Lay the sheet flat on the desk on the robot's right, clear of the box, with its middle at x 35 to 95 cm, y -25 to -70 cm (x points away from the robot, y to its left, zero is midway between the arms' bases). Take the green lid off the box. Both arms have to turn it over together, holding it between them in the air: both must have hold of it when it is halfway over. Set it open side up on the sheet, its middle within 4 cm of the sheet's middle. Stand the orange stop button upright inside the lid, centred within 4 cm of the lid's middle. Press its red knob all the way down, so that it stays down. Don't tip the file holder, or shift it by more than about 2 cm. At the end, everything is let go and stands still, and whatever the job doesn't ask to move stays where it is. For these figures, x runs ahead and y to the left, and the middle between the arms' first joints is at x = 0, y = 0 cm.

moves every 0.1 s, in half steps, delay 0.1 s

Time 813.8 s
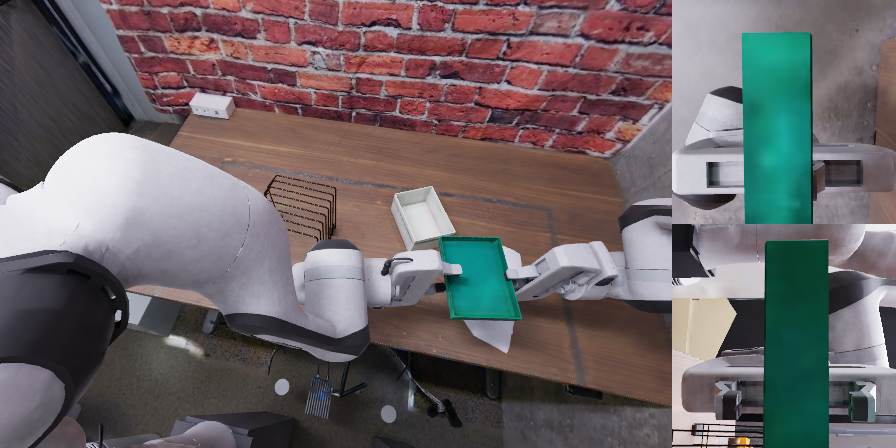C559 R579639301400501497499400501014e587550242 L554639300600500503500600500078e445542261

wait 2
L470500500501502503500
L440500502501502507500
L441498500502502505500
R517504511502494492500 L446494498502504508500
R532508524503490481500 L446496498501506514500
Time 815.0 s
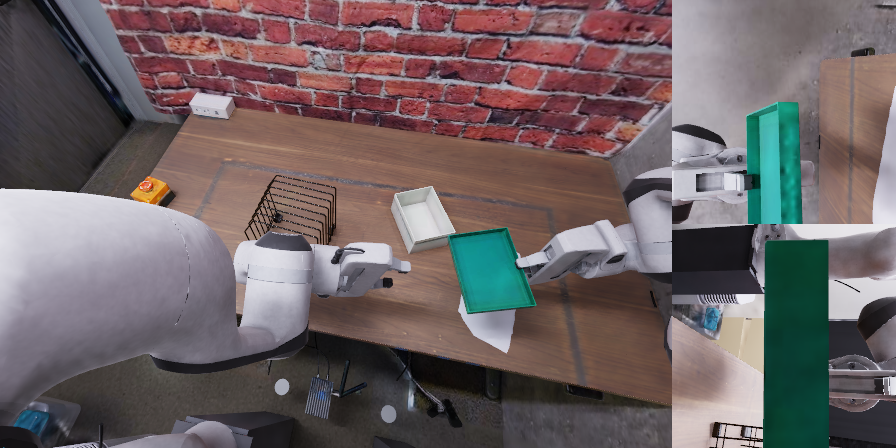C559 R588641308403521487480402495014e585552247 L528639302598519498481598505078e445534239

R524506515500494487500 L456496497501504512500
R528510520502492483500 L444500499501506514500
R538508527503488477500 L422496505503508520500
R522504519500492487500e485512524 L452494501501506512500
R523508517500494487500e482512524 L455496499501506512500
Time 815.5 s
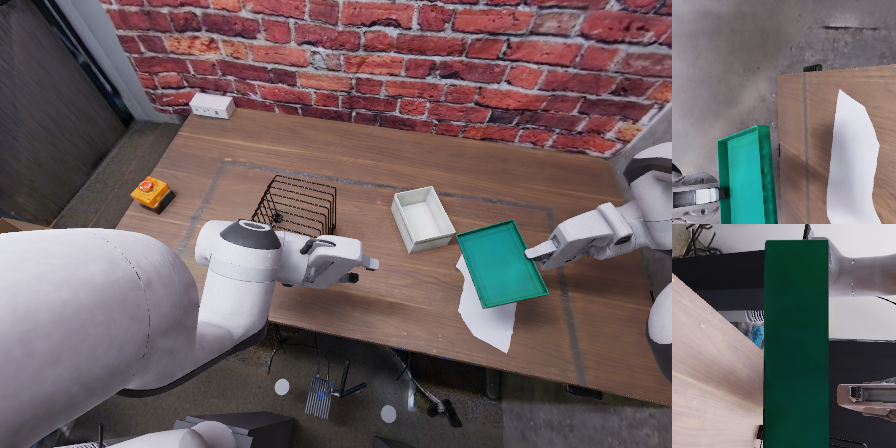C559 R595643314408535481466406490014e585555250 L513638303594533494468594509078e447533228

R528510520505492482500 L444500499501506514500
R536506526505490478500 L425498505502506517500
R524502515502492488500 L453496499501506510500
R518506512501494489500 L468498501501504507500
R518508512501494489500e484514521 L468498501501504507500
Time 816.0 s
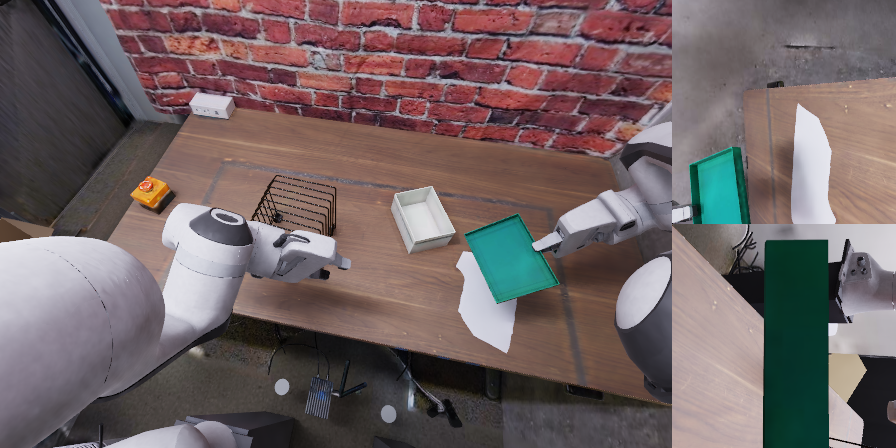C559 R601645318415547476455412485014e583558254 L501638303589544490458590512078e447533222

R517504514502494488500e481512522 L462498502500504509500
R512500511500496491500 L470498500499502506500
R511502508501498494500 L479498500500502504500
R514502503501498494500 L484498500
R509502505500496496500 L484498500500502504500
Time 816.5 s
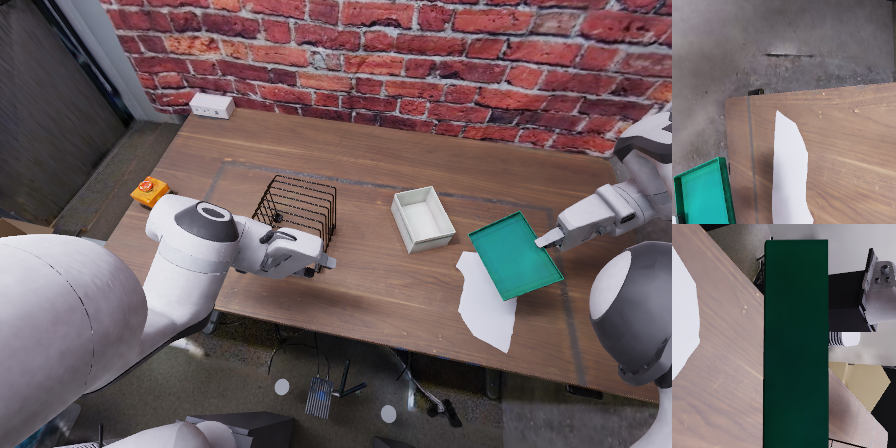C559 R605646321420554474449416483014e581560257 L493639304586549489453587514078e447533221

R505502507500496496500e485510515 L484498500
R508502507500498496500e482510516 L484496500500502504500
R508500507501498494500 L484498500
R504500505 L491496500
R504500500 L498496499
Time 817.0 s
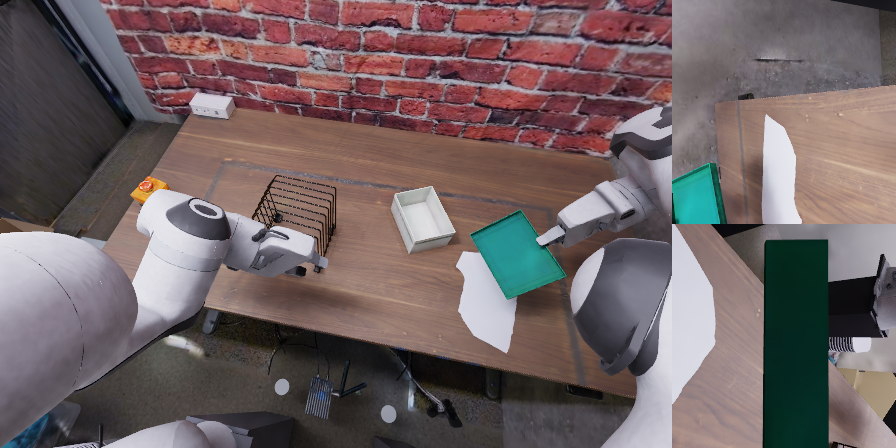C559 R606646322423557472446418481014e579561260 L490639305585551488450585515078e447533221

hold
hold
hold
hold
hold
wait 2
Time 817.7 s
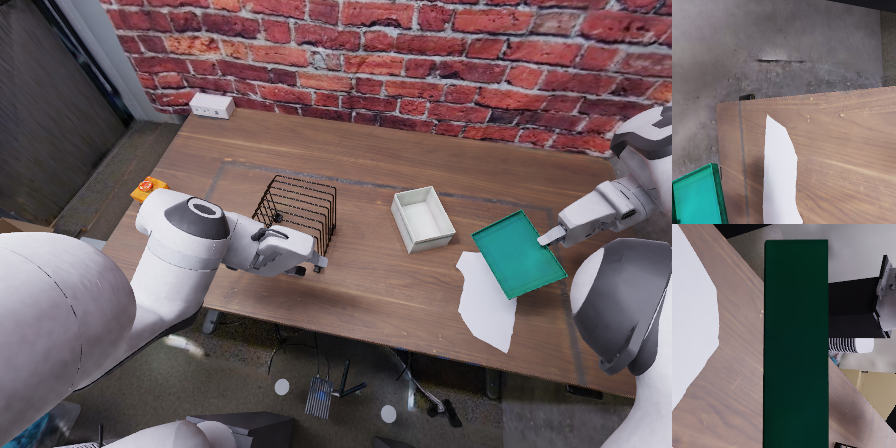C559 R607646322423558472446418481014e579562260 L490638304585551487450586515078e447533221

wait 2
R503524495 L469502506502504508500
R507550490 L440504511504506514500
R509570487 L422502517505506516500
R506544494 L456502510502506508500
R504532497 L461502513501506510500
R506538497501500498500e493518517 L448506520502508513500
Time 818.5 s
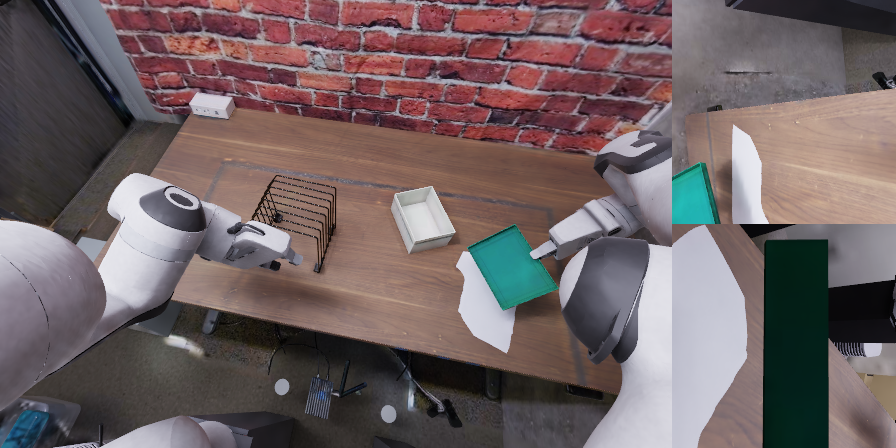C559 R608658320423558472446418481014e580566263 L477639307578560485443579520078e446533221

R508560489e495528522 L427504526503508515500
R504544493 L456502517501504507500
R501530498 L463504518502504508500
R504528500 L451506523505508512500
R505546496 L434506533505508512500
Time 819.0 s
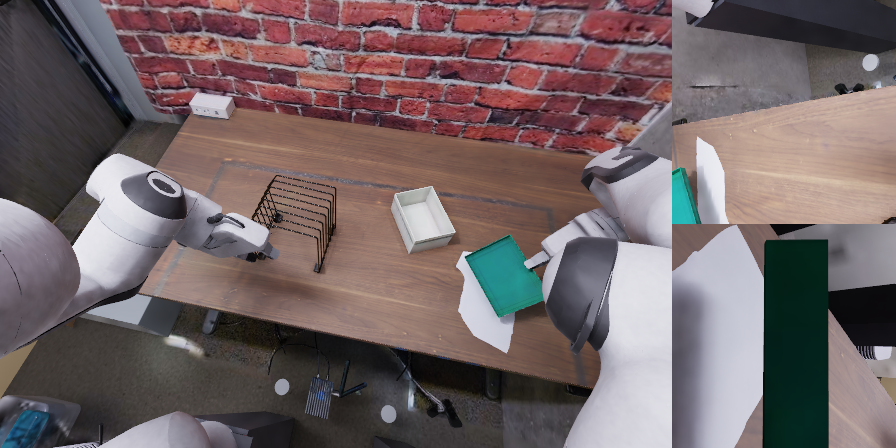C559 R610668318424559472445419480014e579570266 L464640311570569483435572525078e444532225

R502538496502502501500 L456504522502504505500
R501520503 L473506517502504505500
R500510504 L475504516502504508500
R501514503 L470504522502504505500
R500518500 L474504518501504503500
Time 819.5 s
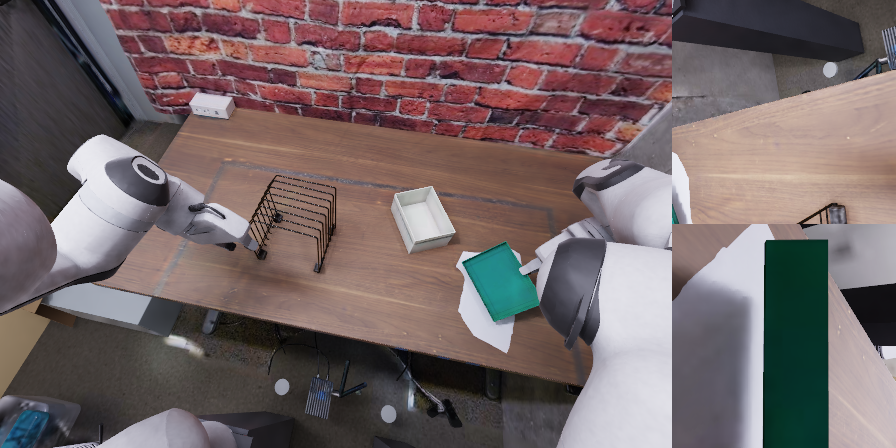C559 R610675317424559472444419480014e580573268 L453641317564575482431566529078e440532230

R502512501e494514511 L482502513501504503500
R501508503e493512510 L487500511
R500508504 L488502509501500503500
R498508504 L487504511501502503500
R502506501 L488504509
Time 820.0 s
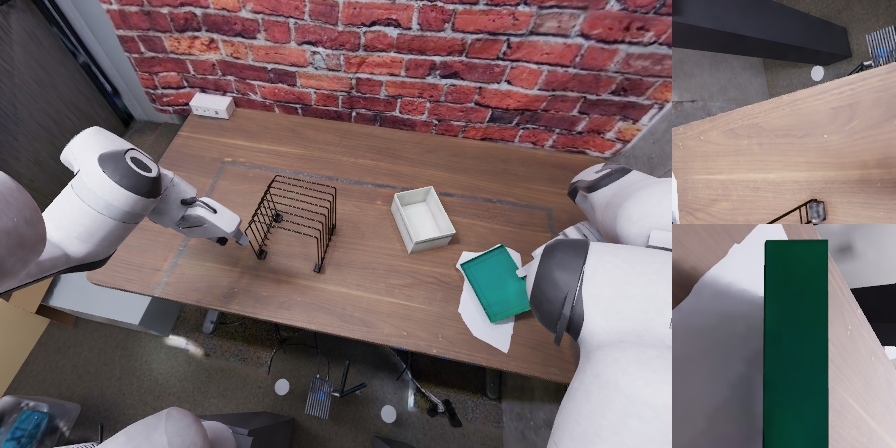C559 R610678317424559472444419480014e579575269 L448641319562576481430564531078e438533233

R502508501 L487502511501502503500
R501506503 L492502507
R501504503 L498502504
hold
hold
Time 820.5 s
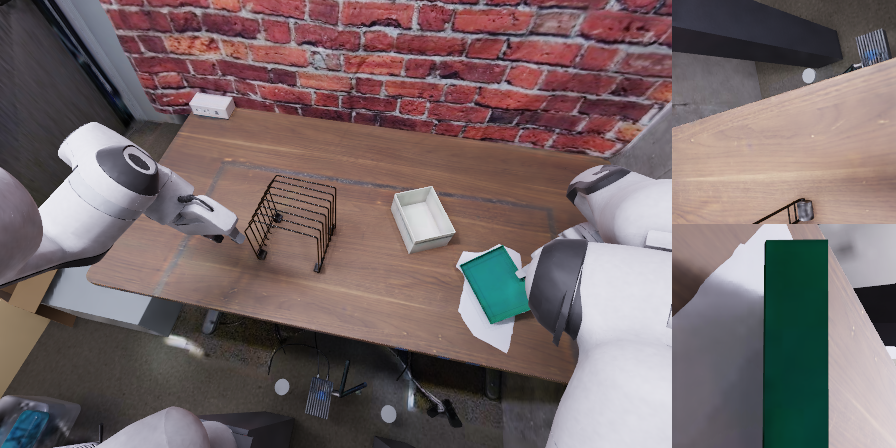C559 R610679317424559472445419480014e579576270 L446641321560578481429563532078e437533234

hold
hold
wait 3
R497502501500500496540 L476502519503502504500
R494504499502500492540 L450504537504506509500
R492506498504500488540 L434506546504508514500
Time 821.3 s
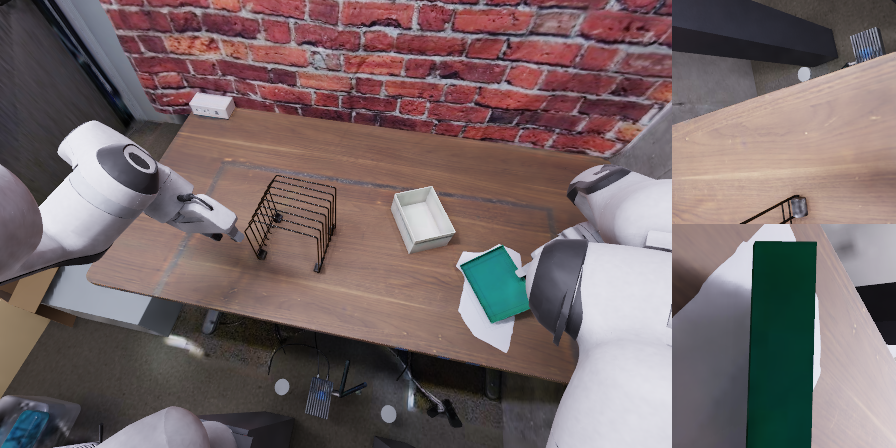C559 R610679317425560473444420480037e579576270 L444642323558579482428561534078e436533236

R494502494504500493530 L461506526501506507500
R498508495503500495516 L468506526502504508500
R502516496502500492505 L459506534503506511500
R501520498503500490500 L441506550505506512500
R496512498503498495500 L461506529500504504500
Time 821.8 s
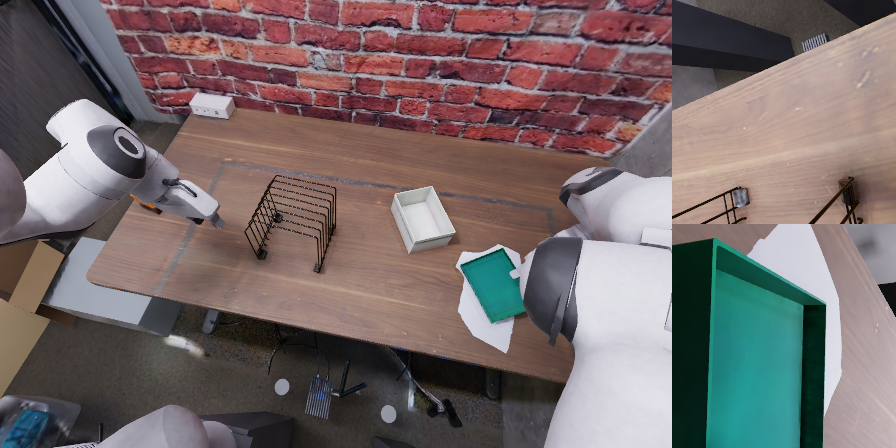C559 R610682317429566474438424478078e576574269 L431644333550585482425552540078e429535244

R501510498503500495500 L465506527501504507500
R505514498503500490500 L460506535503508511500
R501518498504500488500 L445508552505508512500
R496512498503500495500 L464510533501504507500
R496506498506500489500 L468508530502504508500
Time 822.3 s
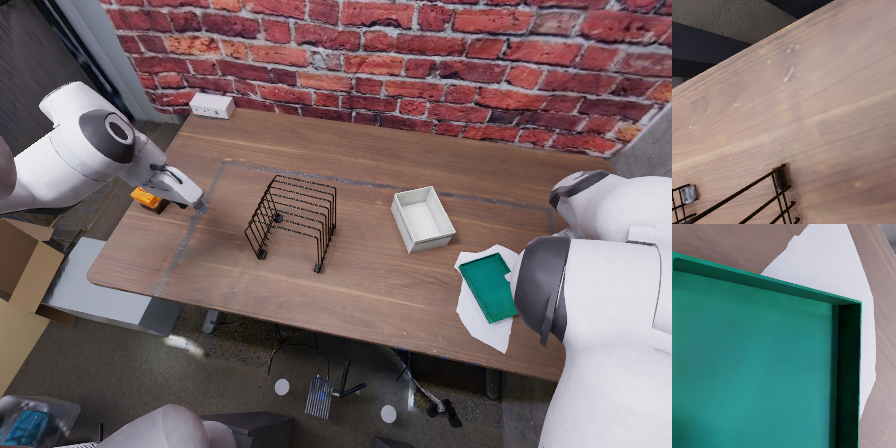C559 R609685317433570475434429477078e573573270 L420646343543589482423546545078e422538252

R500508496509500480500 L462506536505506512500
R491508495510500473500 L446510550505508512500
R489504494505500482500 L463512530501506507500
R500504496506500485500 L468510530502506508500
R508508498508500481500 L461508538505506512500
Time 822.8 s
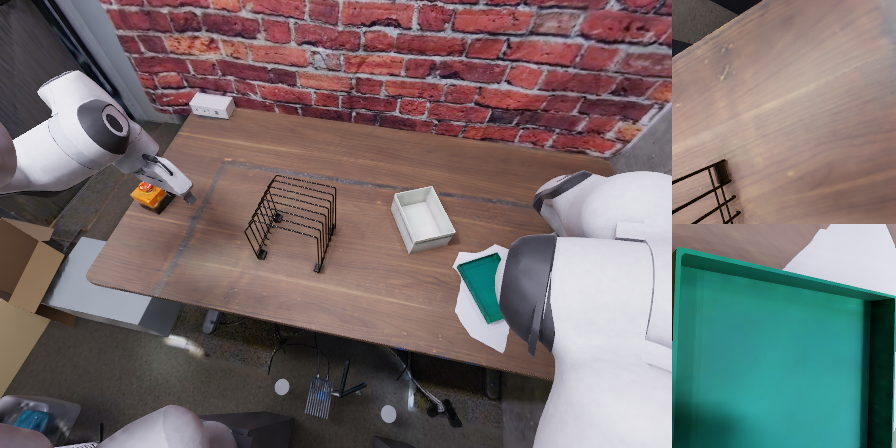C559 R609687317445581480424442473078e567568268 L410648352535592484423538550078e417542259

R503508499508500477500 L445514552507506513500
R495504497505500487500 L465514531501504507500
R509502500504500493500 L469512528502506508500
R524500502503502495500 L460510535505508512500
R527502505503500495500 L444518549507508513500
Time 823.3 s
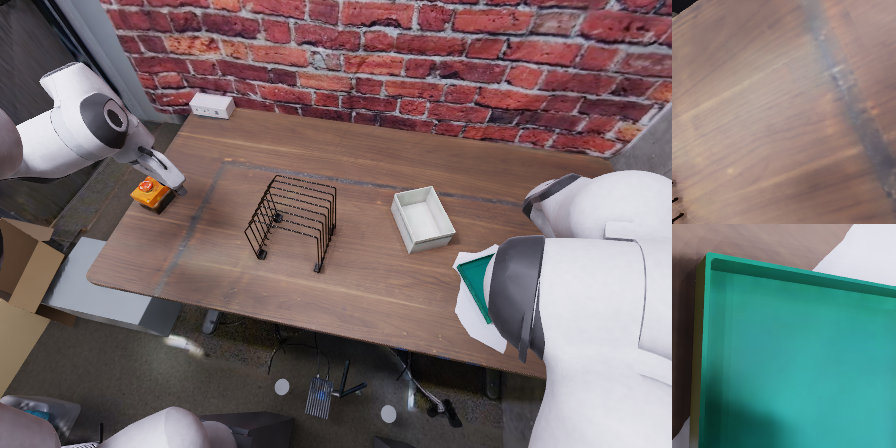C559 R611689317455588484417453470078e563566267 L400651362526596487422529556078e413547265

R512504507 L463516530503504506500
R516476504 L468514530502506508500
R521444503501502498500 L459512534505508512500
R524422502 L443524546507508513500
R512452499 L462520527503504506500
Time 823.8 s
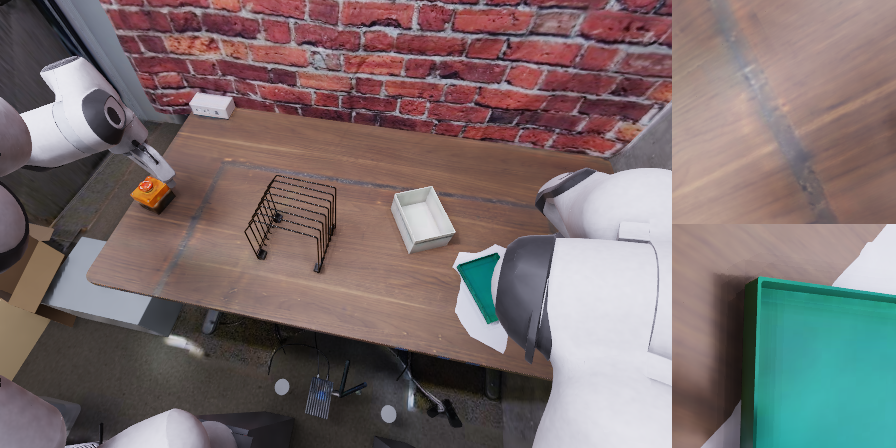C559 R616682319457589486416455470078e564565266 L389655372517598491424519562078e409553272

R514466499498502499500 L466516525504506509500
R528460499496504498500 L460514533507508513500
R538434500498506499500 L443526542506508515500
R523452499 L463522526502506508500
R522466496500504500500 L465516527504506509500
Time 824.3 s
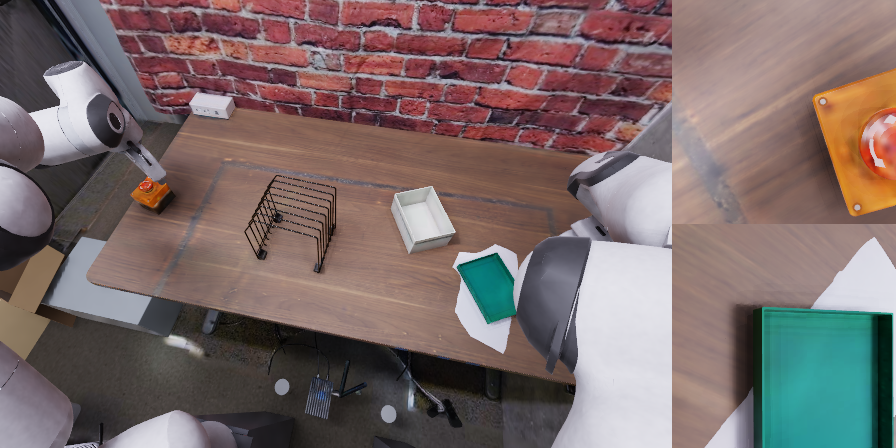C559 R622668320457589487415455474078e566560261 L378662380508600495426510567078e406561279

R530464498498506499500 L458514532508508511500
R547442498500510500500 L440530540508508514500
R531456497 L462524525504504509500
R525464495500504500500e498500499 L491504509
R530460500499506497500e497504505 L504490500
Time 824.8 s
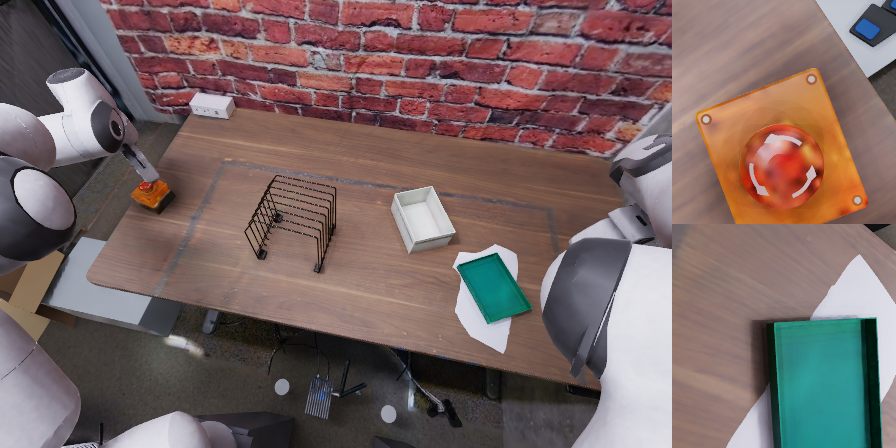C559 R631658319456589490413455479078e569557259 L368667387501600500429500570078e403568284

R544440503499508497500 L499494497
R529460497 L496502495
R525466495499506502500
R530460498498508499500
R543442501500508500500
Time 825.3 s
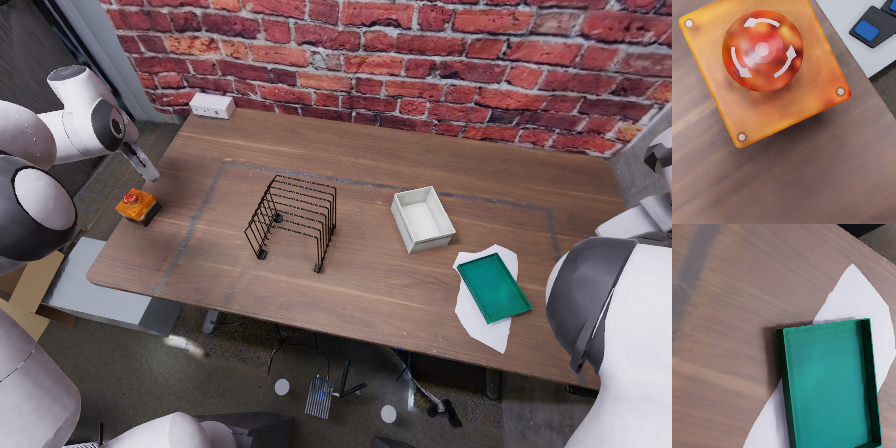C559 R639647319456590492412456485078e570558259 L368666387500600500429500570078e404568283

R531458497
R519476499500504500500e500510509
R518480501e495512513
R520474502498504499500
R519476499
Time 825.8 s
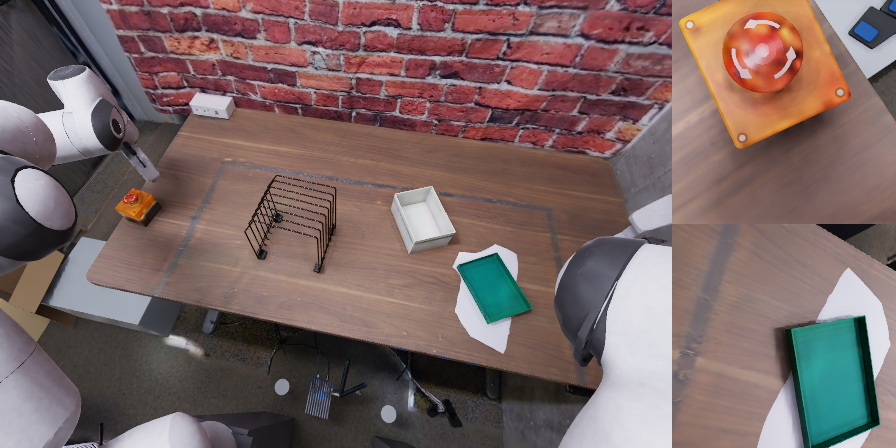C559 R646638319456590494411456489078e573559259 L368666387500600500429500570078e404567283

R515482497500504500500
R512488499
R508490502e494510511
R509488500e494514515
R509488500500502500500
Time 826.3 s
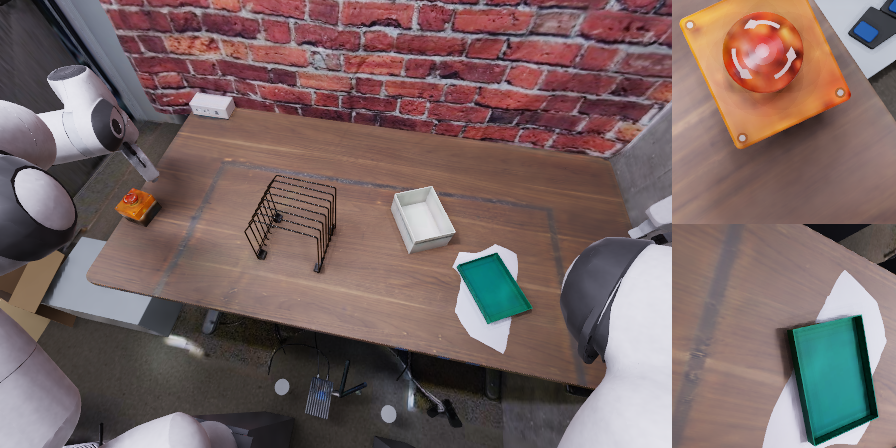C559 R649633319456590495411456491078e575560259 L368666387500600500429500570078e404567283

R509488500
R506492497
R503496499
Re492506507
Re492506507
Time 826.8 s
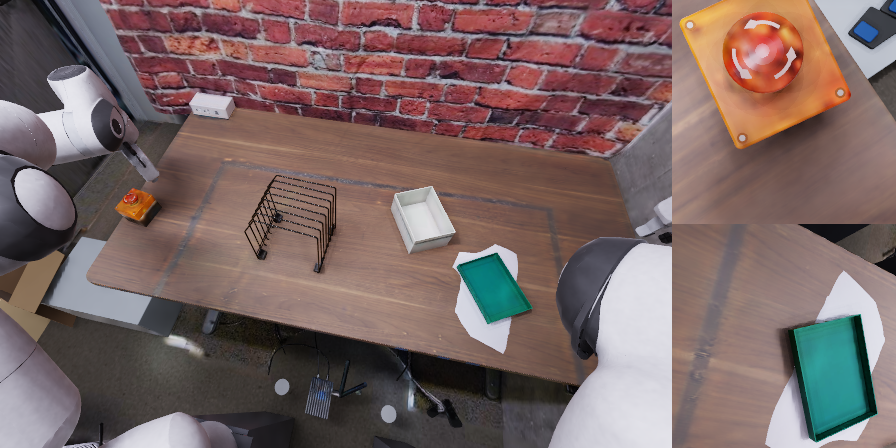C559 R650632319456590496411455492078e575561261 L368666387500600500429500570078e404567283

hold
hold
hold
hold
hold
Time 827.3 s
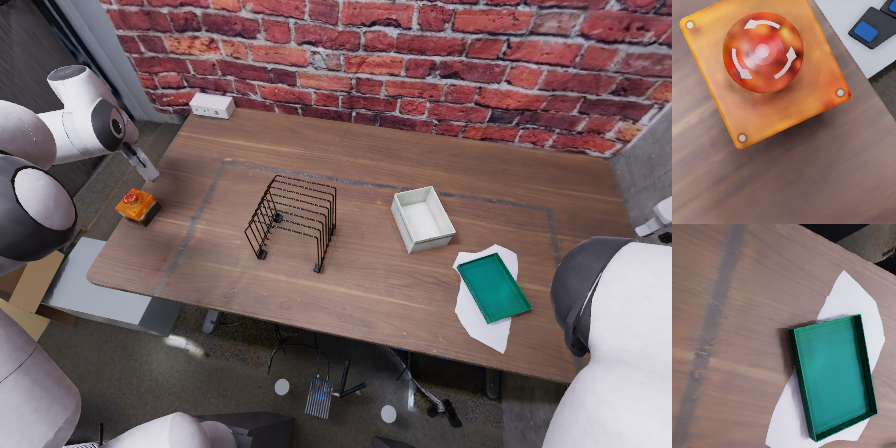C559 R650632319456590496411456492078e574562262 L368666387500600500429500570078e404567283

hold
L482510479500494500490
L465522456500486500490
L470518463501490498500
L477516467501490498500
L479514468501488498500
L477516467500492500500
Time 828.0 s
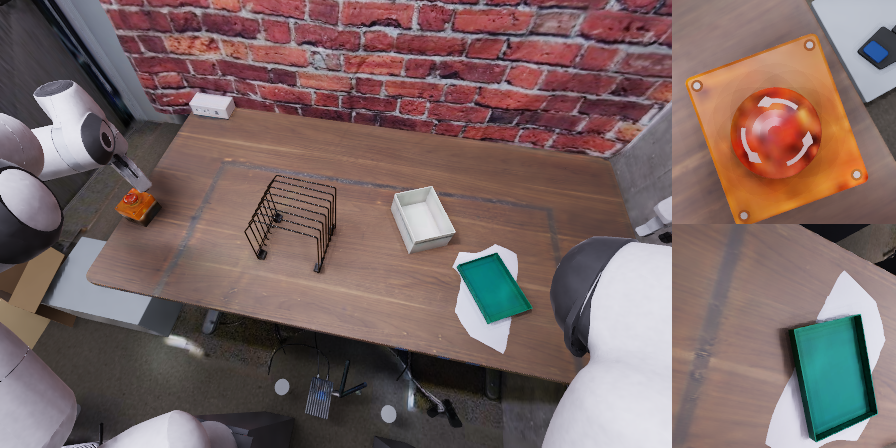C559 R650632319456590495411456492078e574562262 L362670379500600499422500563067e402565281

L479518472501494498500
L489518483501494498500
L489520483501494498500
L489516487
L495512497
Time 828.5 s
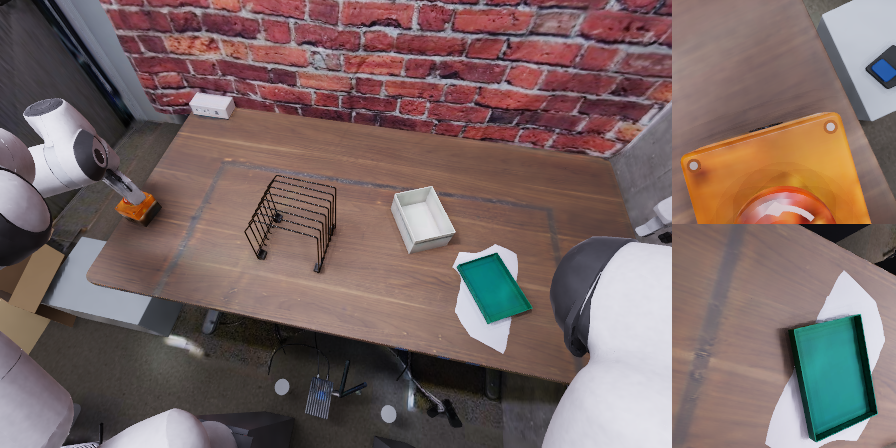C559 R650632319456590496411456492078e574562262 L357675372500600499419500558067e400565279

L501514503
L501518503
L499518502500498500500
L499514502
L500514504
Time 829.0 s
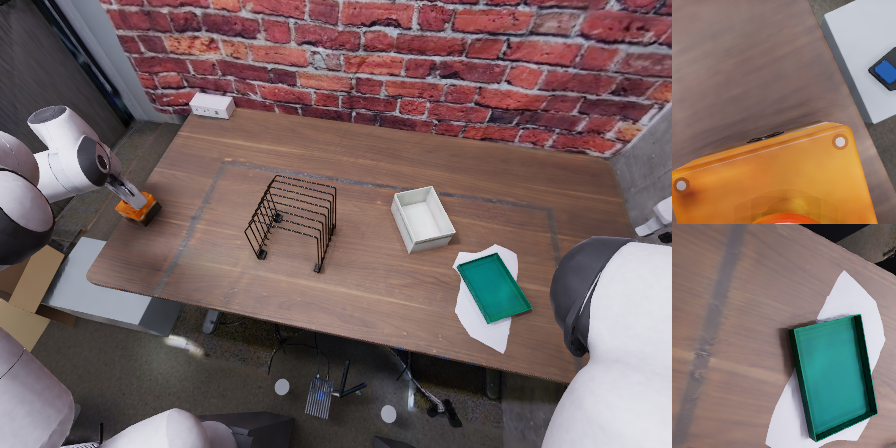C559 R650632319456590496411456492078e574562262 L356678371500600499418500558067e400566280

L500510504
L498506504
hold
hold
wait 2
L500500500501500498462
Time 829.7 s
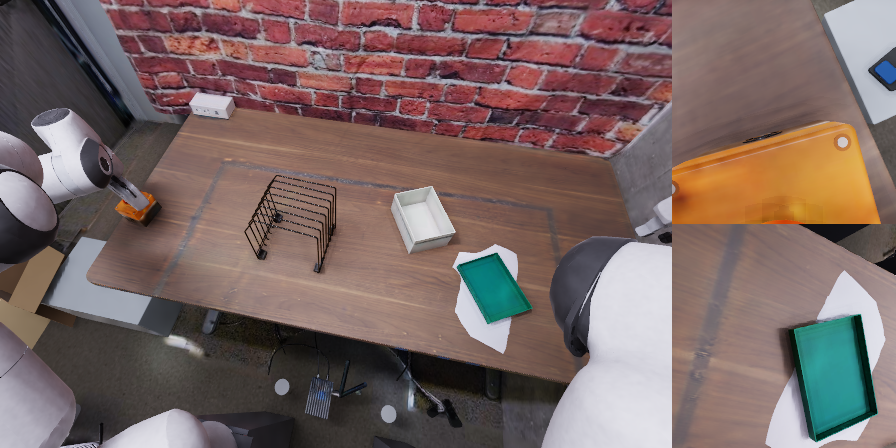C559 R650632319456590496411456492078e574562262 L356680372500600499418500557067e400567281

L500500500501500498462
L500500500500500500479
L500500500500500500493
L500500500500500500493
L500500500500500500493
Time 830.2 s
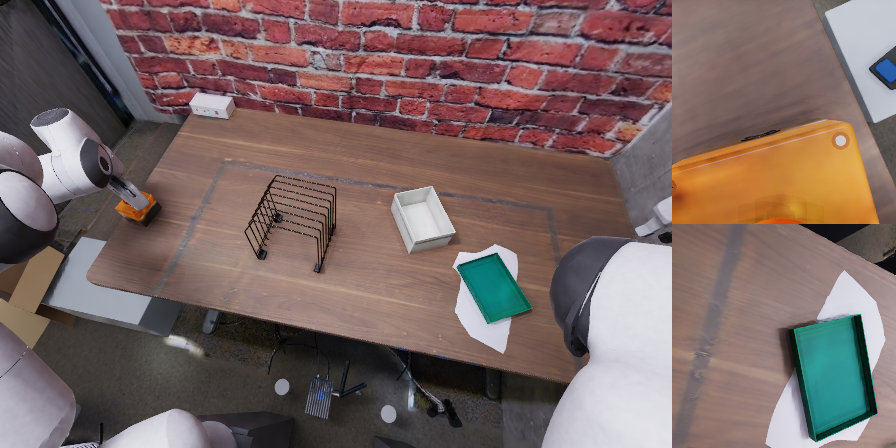C559 R650632319456590496411456492078e574562262 L356680372500600500418500557038e400566280

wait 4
L503472499500500500504
L506444497
L525430484500504500500
L541442470
L556470460500504500500
L556480460500506500500
